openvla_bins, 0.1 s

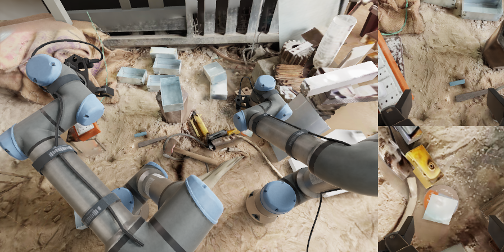R 318 -29 1058, 3 47 88, 20 -87 46, 88. L -355 -115 779, -1 7 100, 100 -8 2, 88. Camera 1004, -3 -52 -85

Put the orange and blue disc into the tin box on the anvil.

130 134 136 124 124 117 255 128 128 128 128 128 128 255
